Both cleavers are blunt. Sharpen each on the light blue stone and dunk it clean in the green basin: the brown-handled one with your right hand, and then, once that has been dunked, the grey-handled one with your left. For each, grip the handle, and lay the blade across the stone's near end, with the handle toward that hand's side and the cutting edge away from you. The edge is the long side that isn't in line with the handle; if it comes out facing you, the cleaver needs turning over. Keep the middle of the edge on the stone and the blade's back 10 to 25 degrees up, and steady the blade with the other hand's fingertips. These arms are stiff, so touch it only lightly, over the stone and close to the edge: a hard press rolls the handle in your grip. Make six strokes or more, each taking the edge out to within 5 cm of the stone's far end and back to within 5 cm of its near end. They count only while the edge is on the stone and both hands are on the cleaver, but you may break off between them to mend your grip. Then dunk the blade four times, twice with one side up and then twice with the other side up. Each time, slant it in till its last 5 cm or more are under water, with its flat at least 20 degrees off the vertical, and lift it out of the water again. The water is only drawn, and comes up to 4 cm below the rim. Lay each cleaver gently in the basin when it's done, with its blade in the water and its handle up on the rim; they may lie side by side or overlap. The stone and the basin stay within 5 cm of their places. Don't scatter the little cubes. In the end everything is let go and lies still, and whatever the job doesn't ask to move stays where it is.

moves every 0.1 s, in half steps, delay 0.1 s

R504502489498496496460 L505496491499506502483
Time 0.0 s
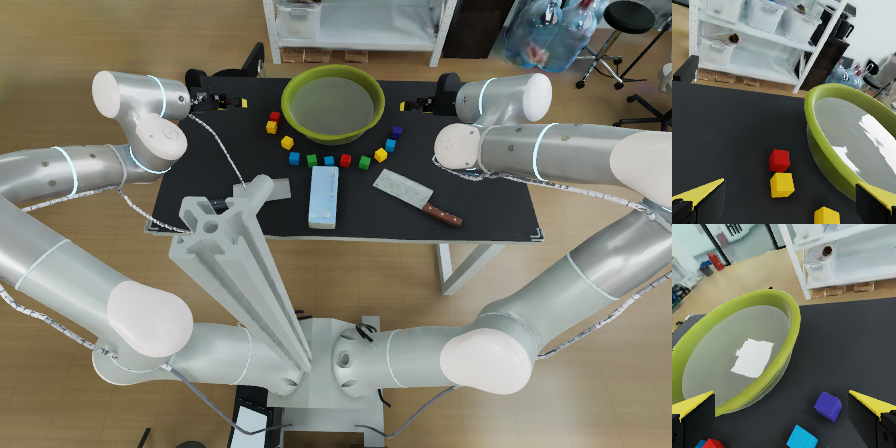C563 R561691445445558561584540538085e630598315 L427694449552558562585458468085e345615318

R508504475497494494460 L511492481500510504484
R521506448494486487471 L523478460500522512491
R529512419491478481490 L539470442500536516500
R544512398488474477500 L546456425502546520500
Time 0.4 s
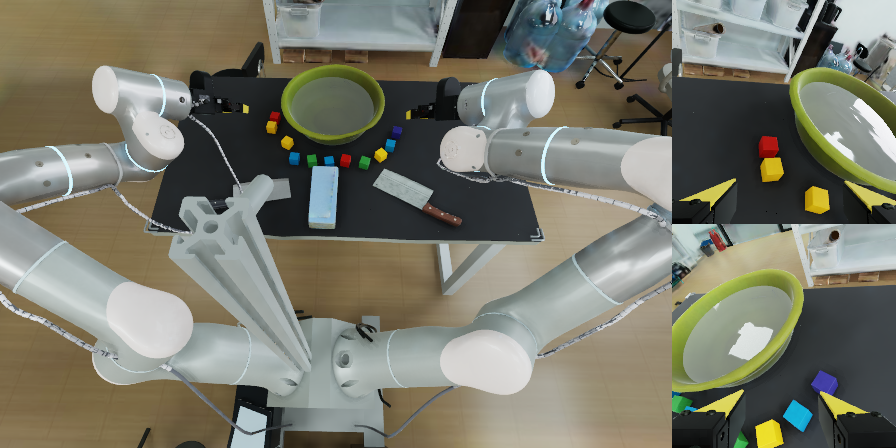C563 R563694438445565553583535543044e633597310 L432694443557562554582462458069e345613315

R548516382488470472500 L551450414503550523500
R551520377490470473500 L556450408507554523500
R548528375490470473500 L560452410510554522500
R546538378493470473500 L561466408510554522500
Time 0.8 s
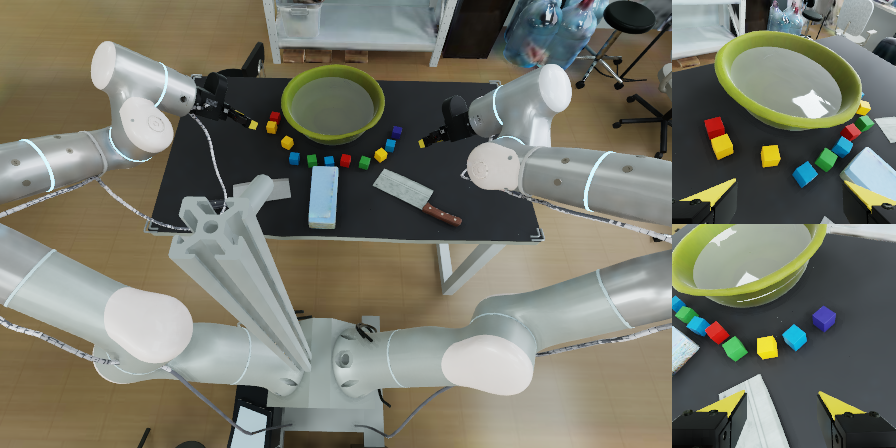C563 R572700415452581535578521559043e646599292 L442688424562572532565475429069e345606307

R542542381495470474500 L565472406513556521500
R540552380495472474500 L566482404514556520500
R539556382495472474500 L567488405514556520500
R533566389496472475500 L561494415513550517500
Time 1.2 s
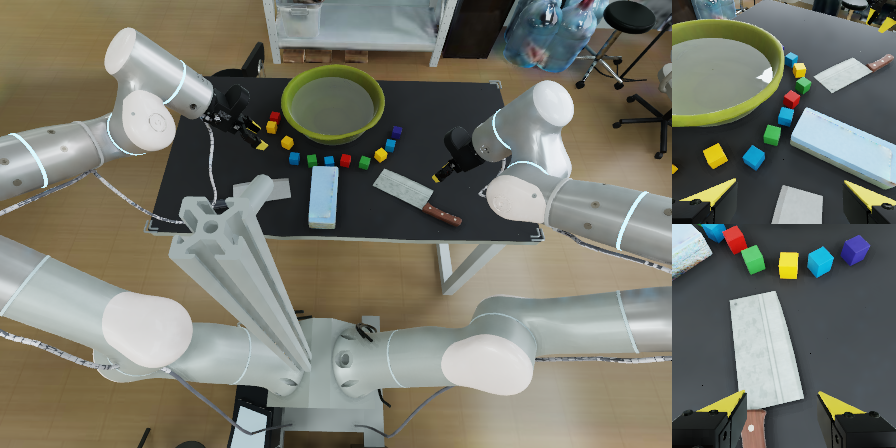C563 R581709392465591522566507575043e658608277 L454686406559579513534490407069e347603302

R527574398498474476500 L554494427514542513500
R508580435496486486500 L538498448509528508500
R492580470495496497500 L526498464506518506500
R495566488 L511498481503508502500
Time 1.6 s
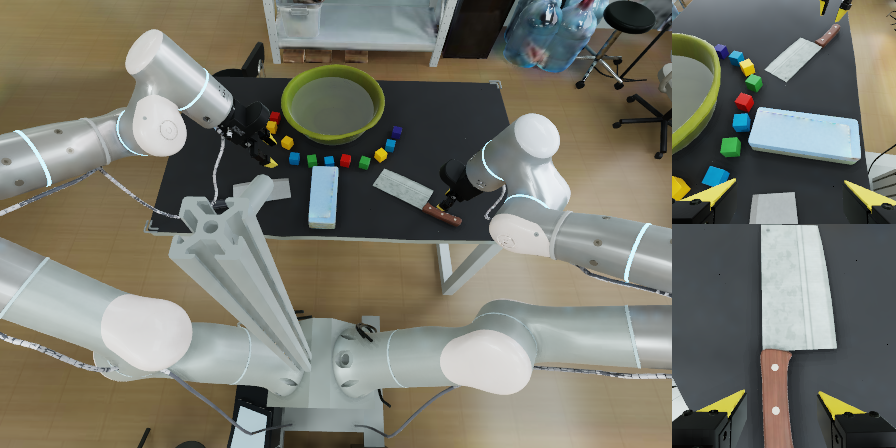C563 R584721379474595519555498584043e661611270 L463686393555584505510499401069e348602302

R500552488495500497500 L505498491
R500526493
R502514492
R499504497
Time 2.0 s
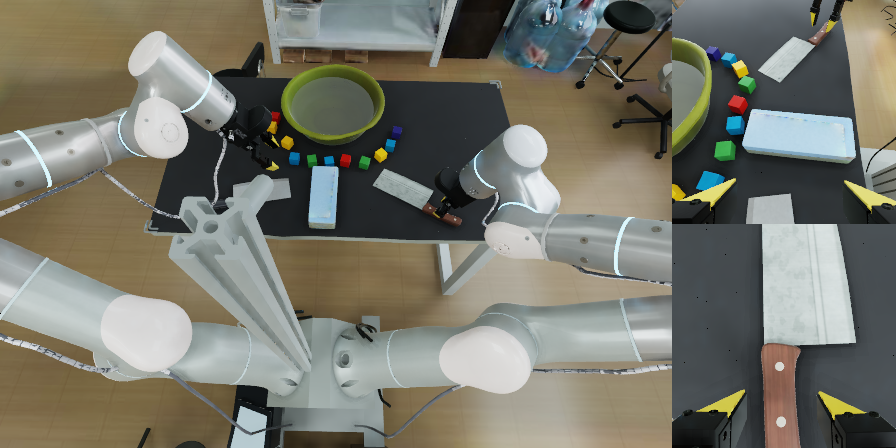C563 R583729378476595517555499584043e658608276 L464686392554584504508500400069e348601301

hold
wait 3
R502506501
R501510503497500501500
R503514502
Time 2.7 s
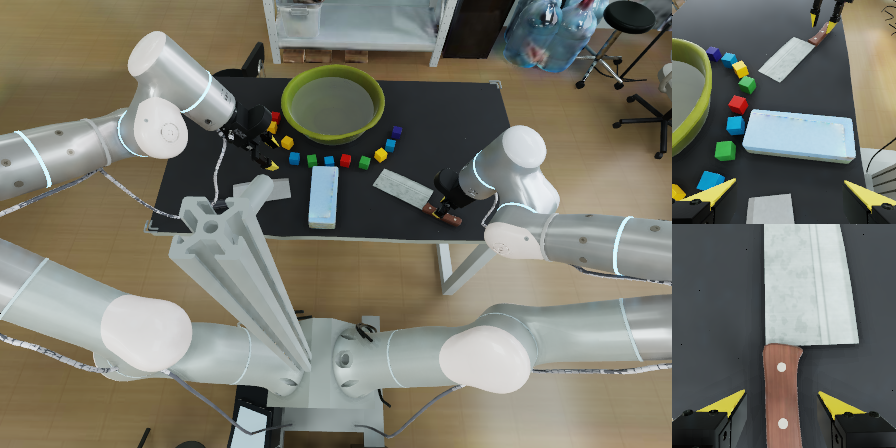C563 R583729378475595517554499584043e658608277 L464686392554584504508500400069e348601301

R504512505
R502512504
R501514503
R501514503
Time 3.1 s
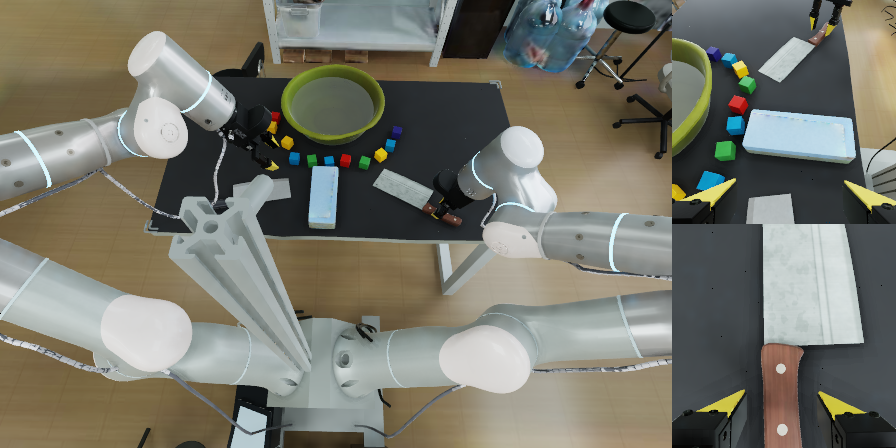C563 R583731378475596516554501584043e657607280 L464686392555584504508500400069e348601301

R501516503
R502512501
R502514501
R501512503
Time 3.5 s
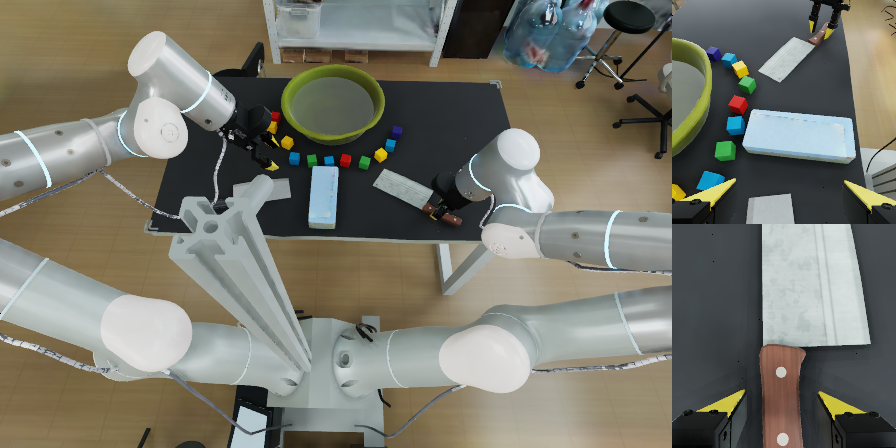C563 R582734378475596516554501584043e656607283 L464686392555584504508500400069e348601301

R501516503
R501516503
R502514501
R503508499
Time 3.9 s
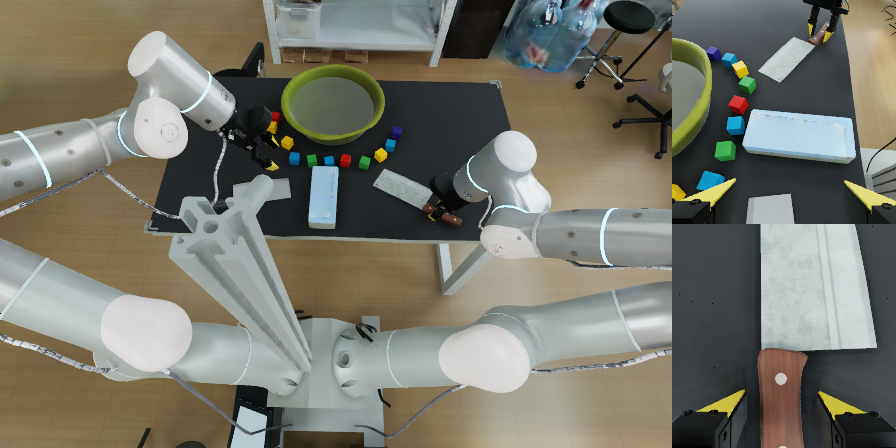C563 R581735379475596516554500584043e655606285 L464686392555584504508500400069e348601301

R504502500
R503500502
hold
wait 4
R501500503500500500460
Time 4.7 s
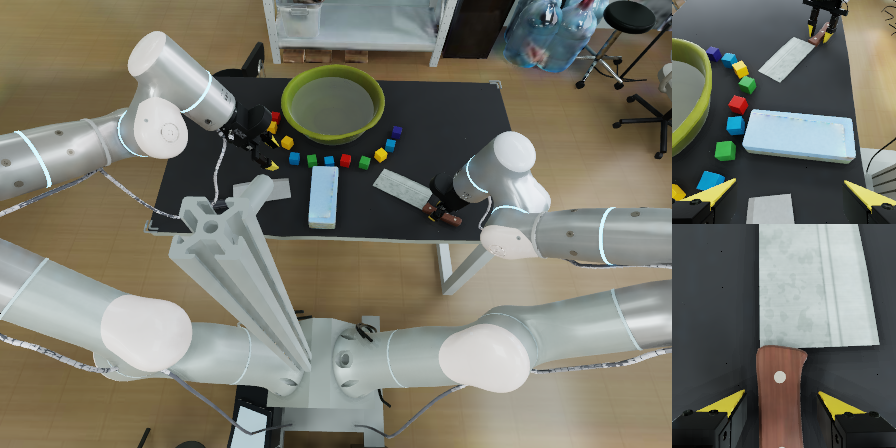C563 R582736379475596515555501584043e655606286 L464686392555584504508500400069e348601301

R502500504500500500460
R502500504500500500471
R501500503500500500475
R499500502500500500475
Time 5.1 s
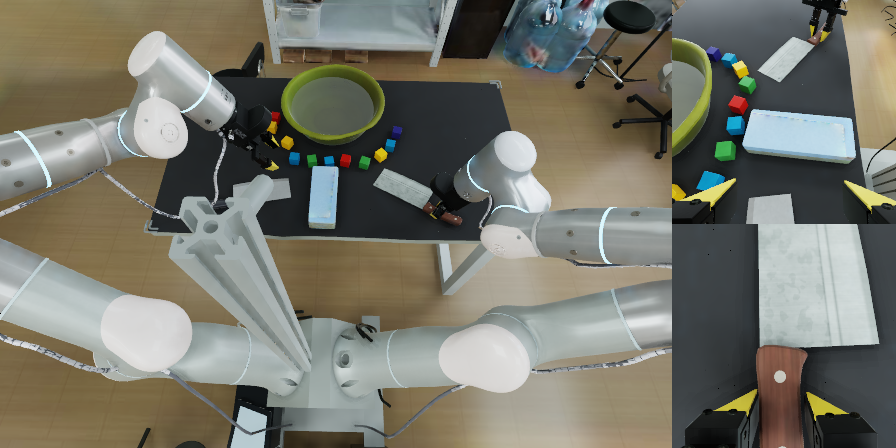C563 R582736379475596515555501584027e655606286 L464686392555584504508500400069e348601301

R498500499500500500475
R497494501501498503490
R497488501501496505490
R494468503506492513490
R490450506509488519490
R487434506513484526490
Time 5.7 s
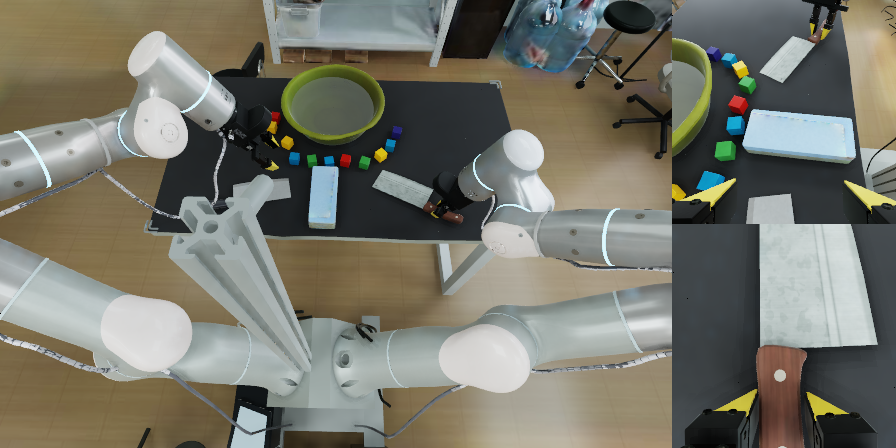C563 R582734379469594515550503587027e656607283 L464686392555584504508500400069e348601301

R482426510515482530490
R481424512517482531490
R483426513517480531490
R485428517517480531490e512516460
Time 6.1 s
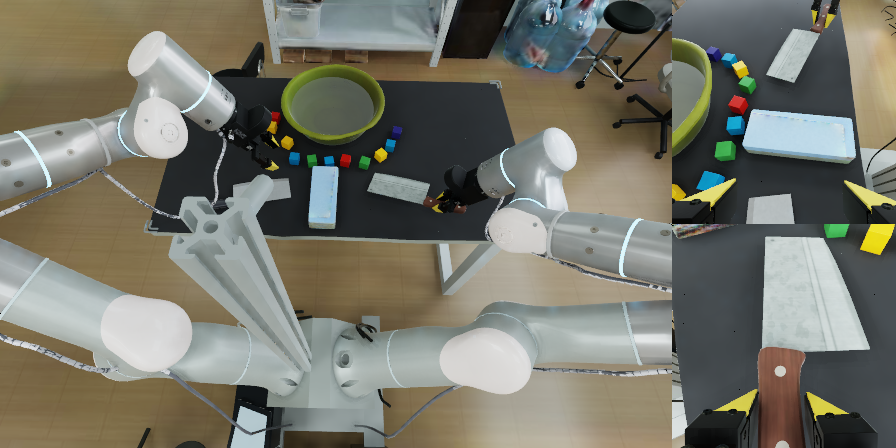C563 R580723379449585515536505593027e660610273 L464686392555584504508500400069e348601301

R485428521516482532490e511514469
R491432523514484527490
R494434522514484527490
R498448520511490520490
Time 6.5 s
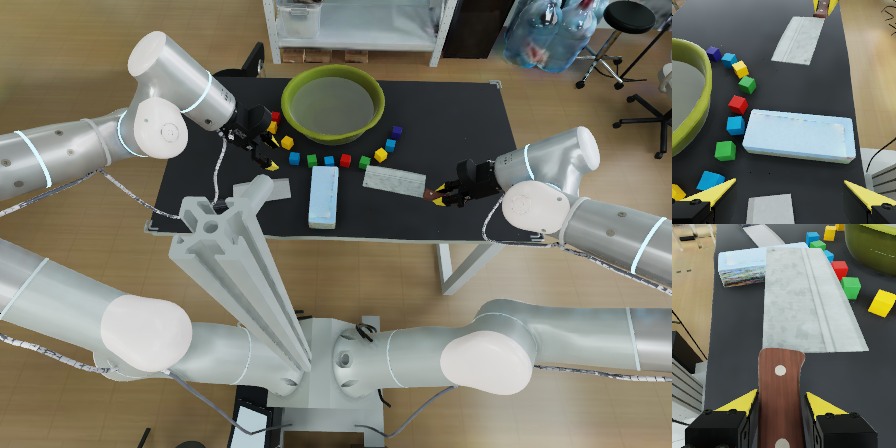C563 R576713379430571512520503598027e663614267 L464686392555584504508500400069e348601301

R501462519508496514490
R498480511506498506490
R500490507e497496498
R501494503e496494500
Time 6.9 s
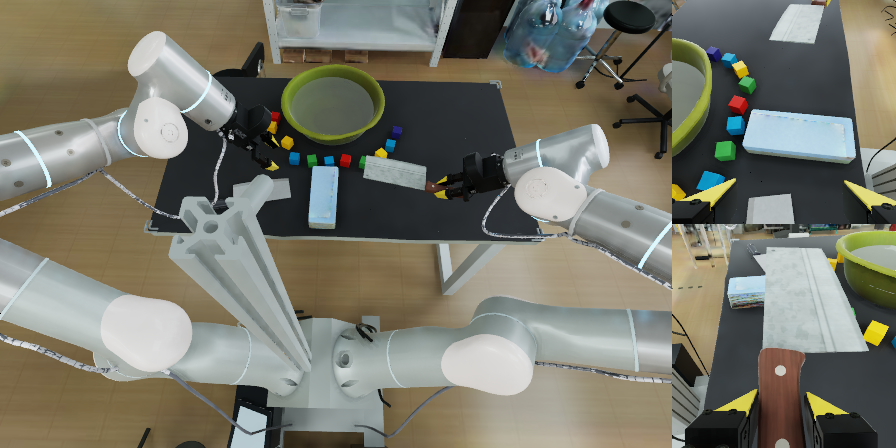C563 R576708381424564512516500599027e665617265 L464686392555584504508500400069e348601301

hold
hold
hold
hold
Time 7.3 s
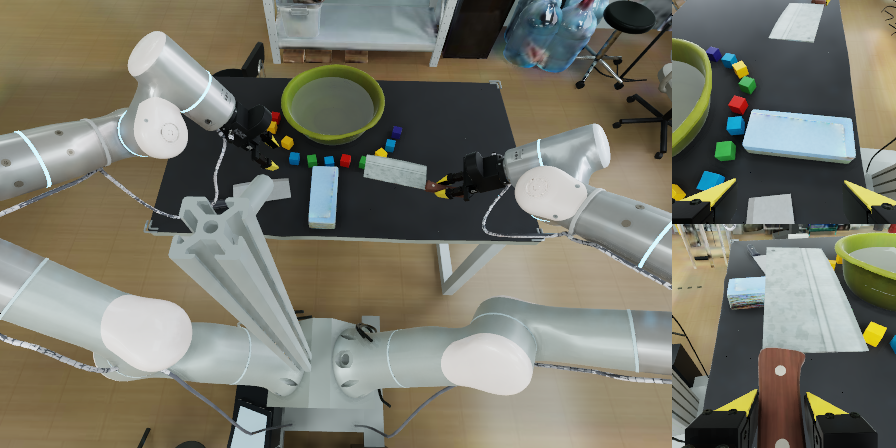C563 R576707381425564512516500599027e664616265 L464686392555584504508500400069e348601301

R490496497498498499490
R480492491495498497490
R451482476488494493490
R428474465484490491490
R405472453482484487490
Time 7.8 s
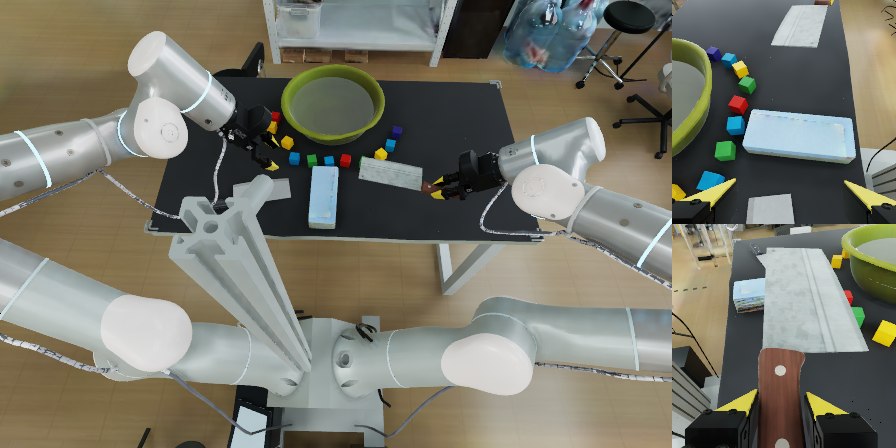C563 R571705378426567507516507598027e663614267 L464686392555584504508500400069e348601301

R390474447480482483490
R380484444478482482490
R379492445478482482490
R383510443477482480490 L508500491498502499500
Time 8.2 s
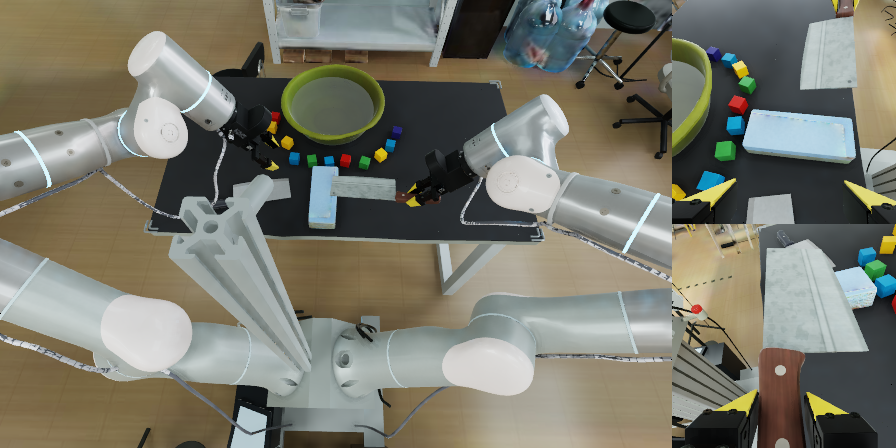C563 R551702368433573489509523597027e656606277 L464686392555584504508500400069e348601301

R384520446478480478490 L517500480
R399538450481482482490 L536506451496506500500
R415548459484486484490e395452589 L554508427494510499500
R451550476489494491490e435480564 L572528405492512498500
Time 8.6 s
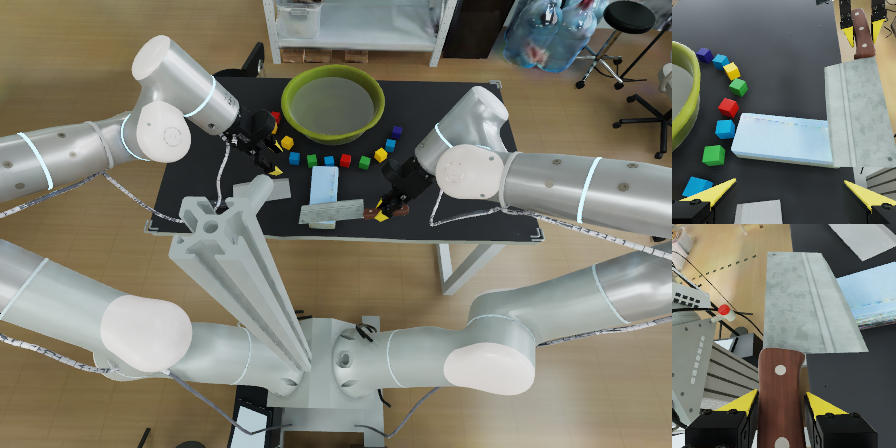C563 R530706358443577471503537593027e638593293 L467686386555583502506498400069e348601302

R478548487494496499490 L580548391490514497500
R496544495 L580576387489516496500
R499538497499502502490 L577588392489514498500
R502536497 L569586422490510501500
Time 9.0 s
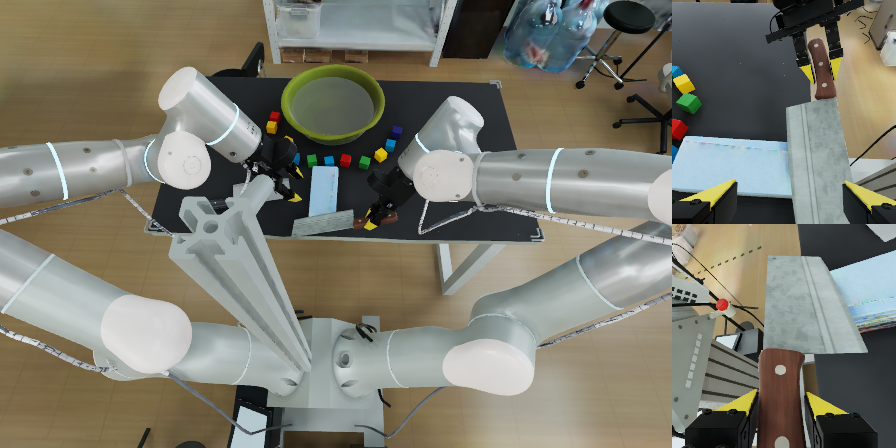C563 R525714356444577468502539592027e629591302 L481695369557582495500494400069e351603308

R503538490496502502490 L565576452493508500500
R503536490 L562562478496506500500
R505534491 L559558486
R502526492497500501490 L553550492
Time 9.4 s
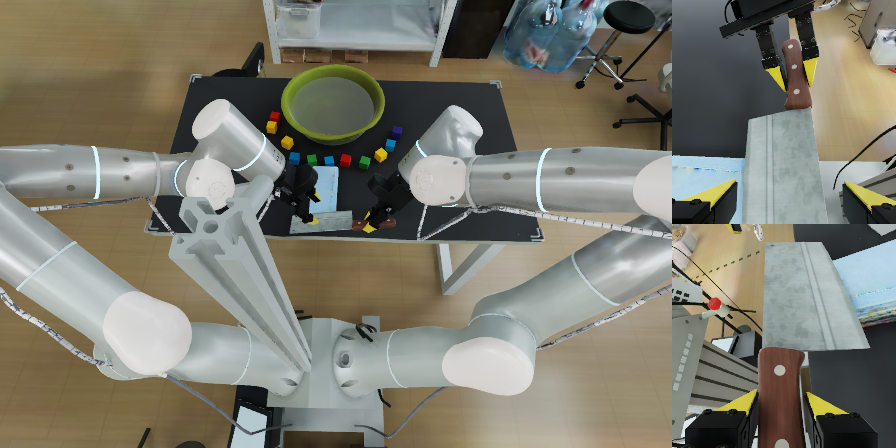C563 R525719357442575469502539592027e627591305 L493708362557581491497491400069e356608323

R503518490 L546544492
R502512492 L532532493
R501508494 L521522496
R501506494 L512512500
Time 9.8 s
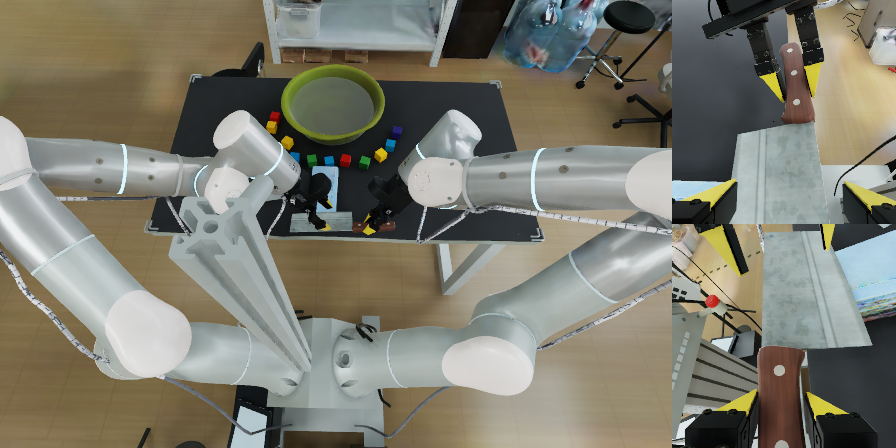C563 R525721356442575469502540592027e626591307 L499714361557581490496490401069e362612332

R503504495 L506506501
R503504495
R503504495
R502502497
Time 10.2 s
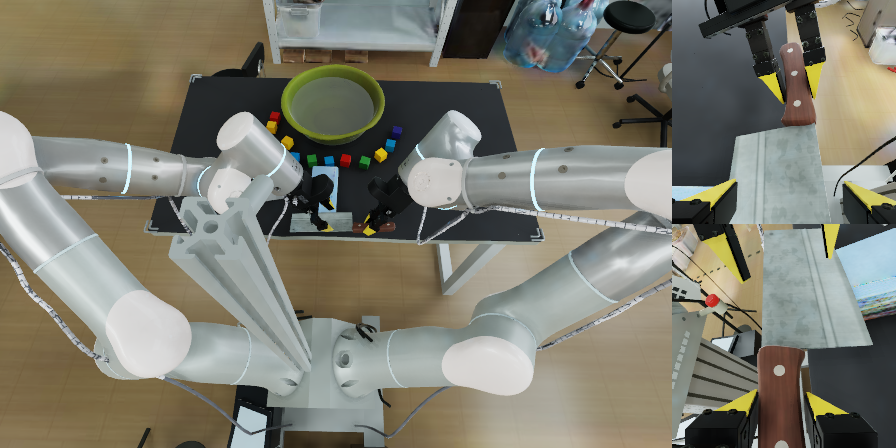C563 R525722356442575468502540592027e626591307 L501715361557581489495490401069e363612334

hold
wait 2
R500502500502500501490 L499508497501502498500
L499514495503504499500
R498504499503504502490 L496528491504506500500
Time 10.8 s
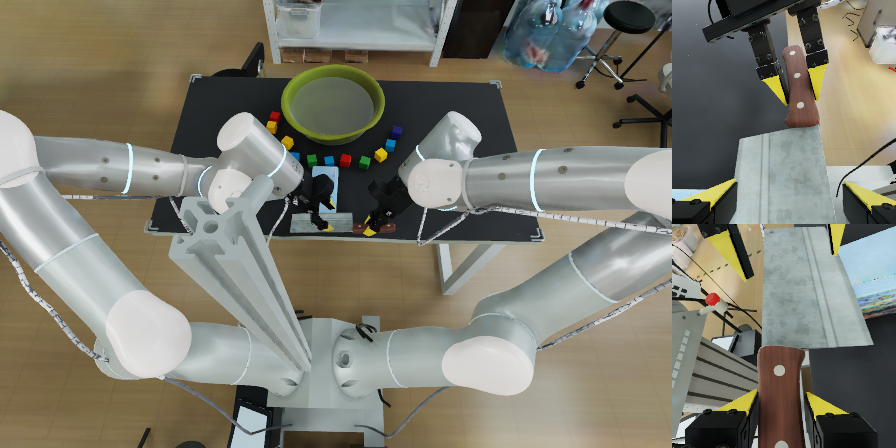C563 R526722356442575468501540592027e626591307 L501716361557581490494491401069e364613334

R498504499502504504490 L498536487505508499500
R499504495 L497530494
R498502499503502502490 L496522500
L498512508
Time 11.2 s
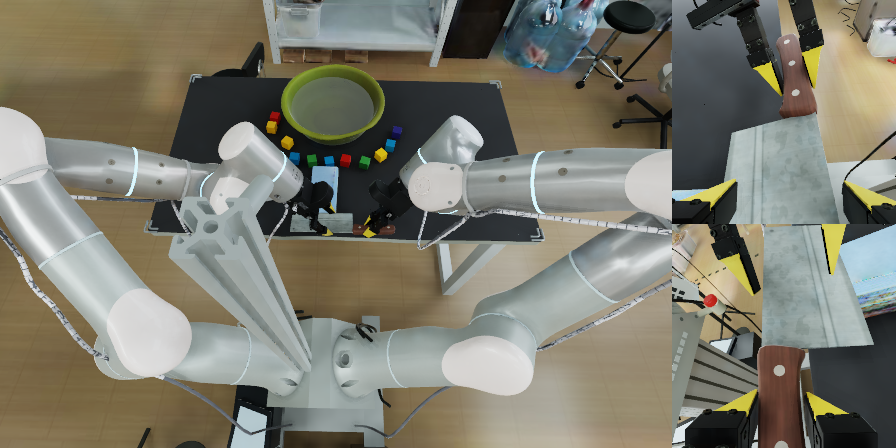C563 R526723355440574470502539592027e626592307 L501720360557581490490495401069e364615337

L499508513
L498506511
L499506509
L498504503
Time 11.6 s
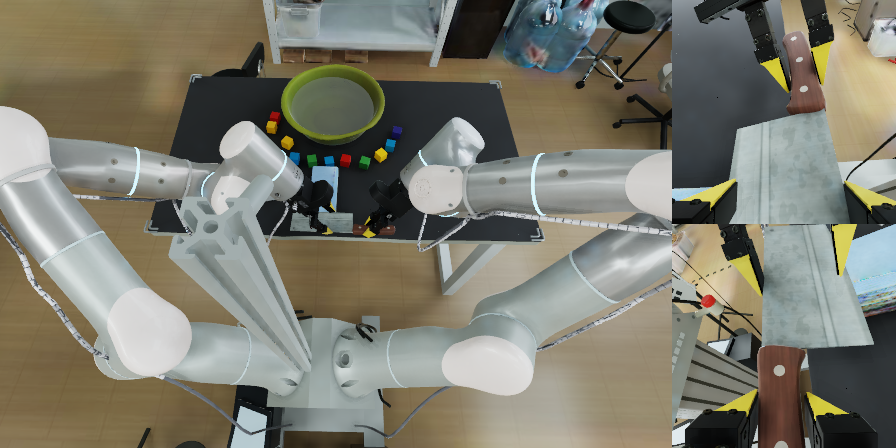C563 R526723355440574471503538592027e626592307 L501722362557581490490495401069e365616338

L498502503
L498502503
L498502503
L498502503
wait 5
R500502512 L501500514
R502502524 L501500526
R501504545 L500500547
